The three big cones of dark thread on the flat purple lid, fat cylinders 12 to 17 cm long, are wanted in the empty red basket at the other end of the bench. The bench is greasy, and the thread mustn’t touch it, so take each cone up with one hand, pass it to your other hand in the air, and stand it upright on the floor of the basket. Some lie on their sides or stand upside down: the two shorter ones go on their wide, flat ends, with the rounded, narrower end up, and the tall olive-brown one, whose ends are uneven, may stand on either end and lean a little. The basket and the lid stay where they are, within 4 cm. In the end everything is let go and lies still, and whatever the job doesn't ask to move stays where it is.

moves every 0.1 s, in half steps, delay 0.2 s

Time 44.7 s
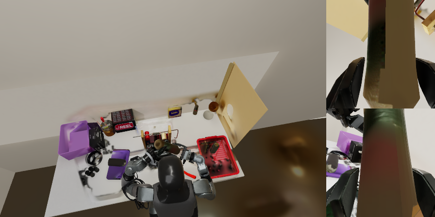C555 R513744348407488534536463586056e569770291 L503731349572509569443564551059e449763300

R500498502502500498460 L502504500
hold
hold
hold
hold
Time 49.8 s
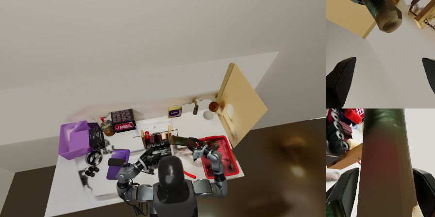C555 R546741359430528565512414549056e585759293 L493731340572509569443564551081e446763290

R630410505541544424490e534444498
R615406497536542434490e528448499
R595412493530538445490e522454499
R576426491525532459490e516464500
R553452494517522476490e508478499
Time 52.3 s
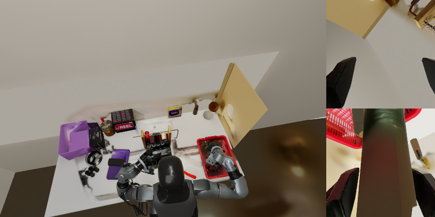C555 R583754352522579557411492544056e597729289 L493731340572509569443564551081e446763290

R504502498
hold
hold
hold
hold
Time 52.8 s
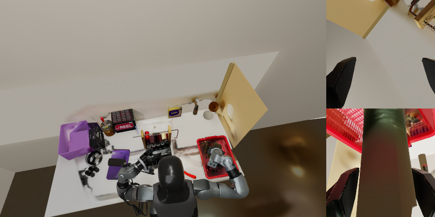C555 R584756350525580555410499543056e597728289 L493731340572509569443564551081e445762289

L489504511494494499500e496498498
L461510538481480492500e491490493
L419524573464460484500e483482488
L374544602446440478500e476472485
L332568612436422477500e472464483
L304586596432412478500e472460483
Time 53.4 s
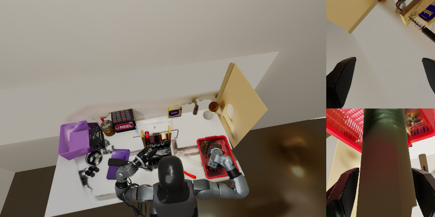C555 R584756350525580555410499543056e597728289 L482735350558519579440576526081e443759288

L291596569434408482500e476460485
L301590536443414487500e479462488
L332576511455426491500e485468490
L386548497472450497500e491480493
L442516497488474499500e496490498
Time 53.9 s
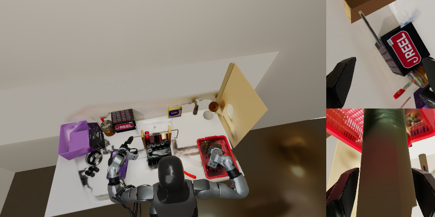C555 R584756350525580555410499543056e597728289 L440756363508556582457577452081e438752284

L478500499498490502500
L492492501
L496488502
L498488502
L498488502
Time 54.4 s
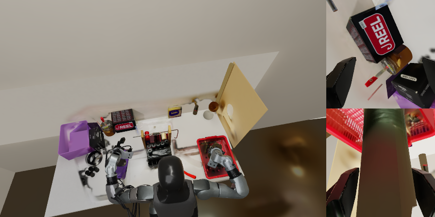C555 R584756350525580555410499543056e597728289 L433759362500562579464574443081e437750284

L498488502
L500492502
L500494500
hold
hold
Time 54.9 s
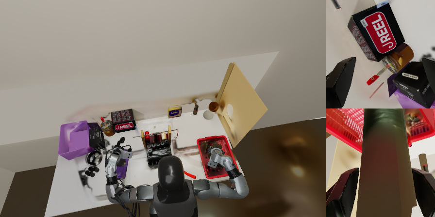C555 R584756350525580555410499543056e597728289 L433758363500561580463574444081e437750284

hold
L491524495488496499500e498496500
L467576476460482495500e494484499
L432638440424462493500e490470499
L409664397404446495500e488462499
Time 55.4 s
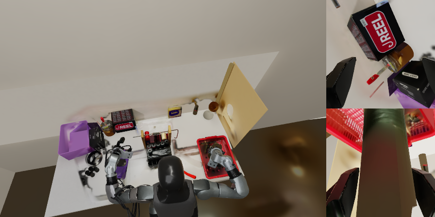C555 R584756350525580555410499543056e597728289 L429765360494571571467565432081e436748284

L404650370403442499500e490464499
L427602385428454500500e494476499
L461550433464474500500e498488500
L487522472486490498500
L497506492
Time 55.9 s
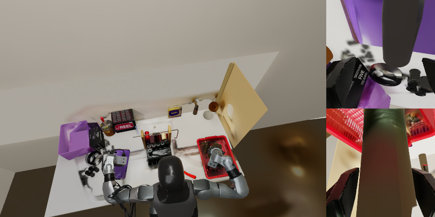C555 R584756350525580555410499543056e597728289 L414787341480595523492522403081e435742284

L498502498
hold
hold
hold
hold
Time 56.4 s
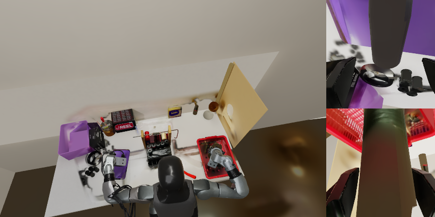C555 R584756350525580555410499543056e597728289 L414788340480596521494520402081e435742284

hold
R498512498 L498506502500500500481
R497522494 L498512502500500500481
R497532494 L498516504500500500490
R495536493e500496484 L498520504
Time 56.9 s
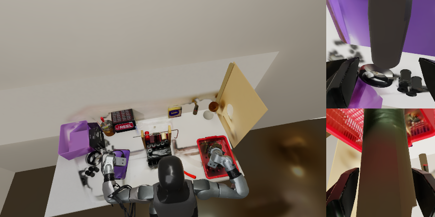C555 R584757350526579555410500543056e597728288 L414788340480596521494520402063e435742284

R497538492e500492484 L496520504
R497534494 L496522504
R494530497 L496522504
R495534493 L498520504
R497526494 L498516500
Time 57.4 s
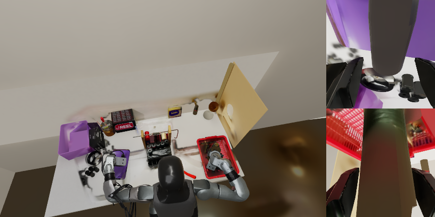C555 R584764349526579555410500543056e597729285 L413792341481596521494521402062e435744286

R498526498 L498518502
R500530502 L496520504
R500536504 L496526504
R502538504 L496528504
R504538504 L496528504
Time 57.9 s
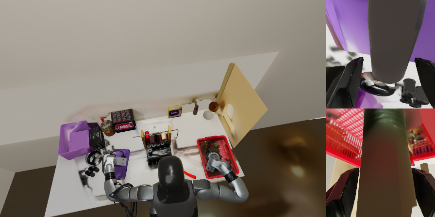C555 R583770349526579555410500543056e597732285 L413796342481596521495521402062e436746287

R504536502 L496524504
R504530504 L496522502
R503526506e501498506 L498520502
R504516504500500502527e501494506 L498514502500500500460
R502508500500500500527 L500510500500500500460
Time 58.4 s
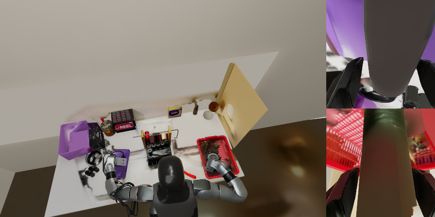C555 R584777350526580555410500543056e597733286 L412800343481596521495521402062e437748289

R500506498498500500523 L500504500500500502460
R498504498498500500505 L502504500498500502460
R498504498 L502504500498500500460
L502506498
L502506498
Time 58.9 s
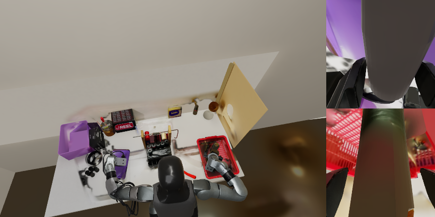C555 R584777350526579555410499543081e597733286 L411801343480596521495520402053e437748290

L502504498
L502504498
R500488500 L502496498
R500476500 L502488498
R498474500 L502486500
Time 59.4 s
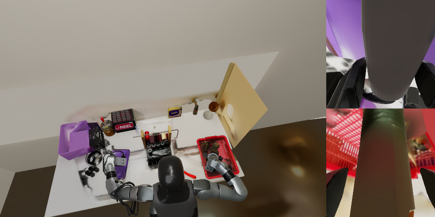C555 R584777350526580555410500543081e597732286 L411801343480596521495520402053e437748290

R498472500 L500484500
R496468502 L498482504
R498462502 L497480506
R496462502 L497480508
R498464500 L497480506
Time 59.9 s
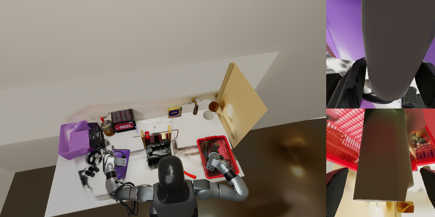C555 R584770350526580554410500544081e597730286 L412800342481596519494518402053e437748289

R498462500 L495480506
R500470500 L495480506
R500470500 L495480507
R502468500 L497478508
R502464500502500500500 L495478506
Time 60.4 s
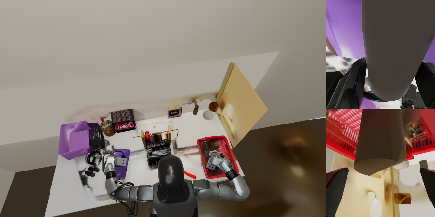C555 R584764350526580555410500543081e597727287 L412799342481596519495518402053e436747289

R502464500 L495476507
R500466500 L495480506
R500468500e498476500 L497480508
R502470500e498476498 L497482506
R502478502 L495482506
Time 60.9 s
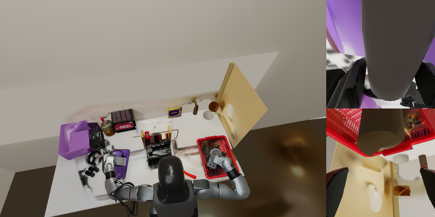C555 R584758350526579555409500542081e597725287 L412797342481596519494518402053e436746289

R499476506506500505500 L495482507
R500480502 L495482506
R500478500 L497482506
R502480500 L497482508
R500480500e498482498 L497482508
